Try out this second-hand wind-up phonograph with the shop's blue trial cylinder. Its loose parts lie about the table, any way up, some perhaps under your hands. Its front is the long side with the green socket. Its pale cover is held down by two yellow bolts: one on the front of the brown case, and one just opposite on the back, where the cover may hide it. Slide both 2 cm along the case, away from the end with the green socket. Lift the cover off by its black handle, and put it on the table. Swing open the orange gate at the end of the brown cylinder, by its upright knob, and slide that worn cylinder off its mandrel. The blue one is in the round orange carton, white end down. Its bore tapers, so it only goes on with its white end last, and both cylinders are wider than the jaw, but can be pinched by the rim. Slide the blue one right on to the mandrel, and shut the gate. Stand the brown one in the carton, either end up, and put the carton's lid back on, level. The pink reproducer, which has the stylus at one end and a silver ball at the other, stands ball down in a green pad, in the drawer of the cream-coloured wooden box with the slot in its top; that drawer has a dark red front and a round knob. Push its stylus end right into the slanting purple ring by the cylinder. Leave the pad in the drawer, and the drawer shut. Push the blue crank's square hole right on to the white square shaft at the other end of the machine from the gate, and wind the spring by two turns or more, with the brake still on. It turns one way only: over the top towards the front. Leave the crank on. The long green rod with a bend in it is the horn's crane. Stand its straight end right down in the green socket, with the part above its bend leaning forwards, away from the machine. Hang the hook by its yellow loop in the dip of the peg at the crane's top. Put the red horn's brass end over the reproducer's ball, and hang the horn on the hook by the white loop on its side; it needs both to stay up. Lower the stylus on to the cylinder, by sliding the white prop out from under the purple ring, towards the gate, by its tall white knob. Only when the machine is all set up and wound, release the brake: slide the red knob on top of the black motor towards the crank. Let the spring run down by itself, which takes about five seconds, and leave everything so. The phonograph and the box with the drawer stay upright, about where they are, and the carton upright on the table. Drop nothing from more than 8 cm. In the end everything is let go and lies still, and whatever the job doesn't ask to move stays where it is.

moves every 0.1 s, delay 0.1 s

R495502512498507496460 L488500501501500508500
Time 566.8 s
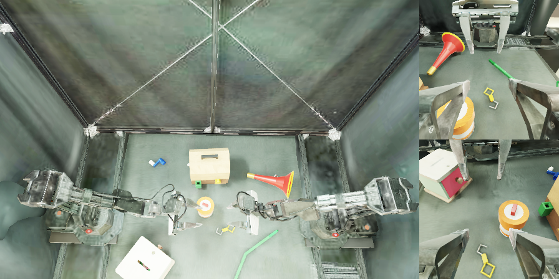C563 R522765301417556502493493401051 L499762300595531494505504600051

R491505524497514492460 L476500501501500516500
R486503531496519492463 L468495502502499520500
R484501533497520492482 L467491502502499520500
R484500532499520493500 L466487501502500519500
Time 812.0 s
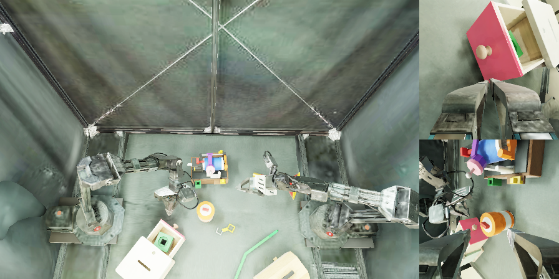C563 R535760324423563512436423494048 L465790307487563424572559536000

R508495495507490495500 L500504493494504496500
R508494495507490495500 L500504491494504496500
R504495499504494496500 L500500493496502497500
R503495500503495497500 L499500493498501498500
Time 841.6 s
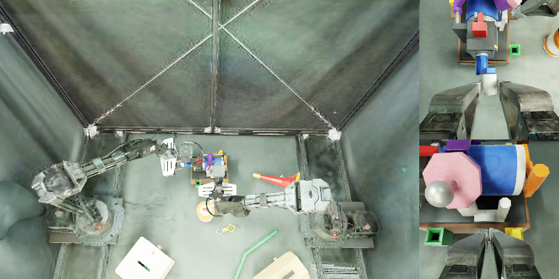C563 R512793344496576565400497497000 L476775354543590503495499600015

R504512499 L504516485
R504512499 L503519489
R504512499 L504520493
R504512499 L504522496
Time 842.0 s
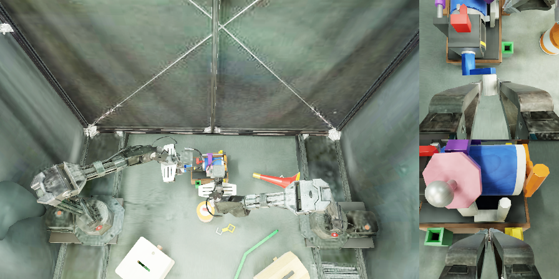C563 R512793344496576565400497497000 L477780350543590503496499600015

R504512499 L503523500
R504512499 L503521504
R504512499 L503520508
R504512499 L502518513
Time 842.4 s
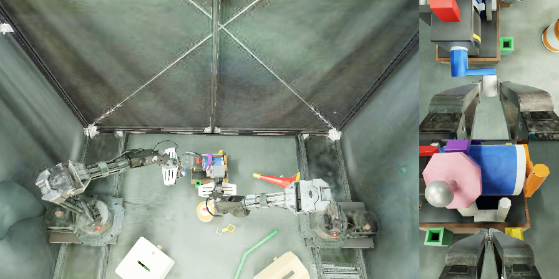C563 R512793344496576565400497497000 L477786349542591502497500600015

R504512499 L502517516
R504512499 L502512519
R504512499 L501509522
R504512499 L501505524
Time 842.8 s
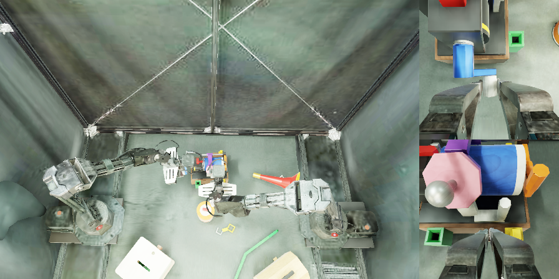C563 R512793344496576565400497497000 L477791352542591501498500600015

R504512499 L502501527
R504512499 L503497527
R504512499 L503493526
R504512499 L503488525
